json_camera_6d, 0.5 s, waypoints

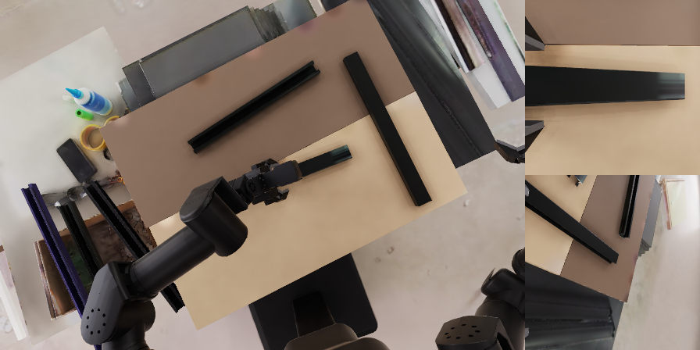R 509 -115 695, -61 -50 61, 64 -77 2, 107. L 43 10 876, 49 -15 86, 36 93 -4, 67. Camera 919, -3 -4 -100
{"right": {"position": [0.509, -0.115, 0.695], "rotation": [-0.462, -0.406, -0.789, 0.642, -0.767, 0.018], "gripper": 0.107}, "left": {"position": [0.043, 0.010, 0.876], "rotation": [0.795, -0.330, -0.509, 0.358, 0.933, -0.044], "gripper": 0.067}}

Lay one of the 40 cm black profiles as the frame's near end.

{"right": {"position": [0.509, -0.115, 0.695], "rotation": [-0.462, -0.406, -0.789, 0.642, -0.767, 0.018], "gripper": 0.107}, "left": {"position": [0.043, 0.010, 0.877], "rotation": [0.792, -0.337, -0.509, 0.364, 0.930, -0.049], "gripper": 0.013}}
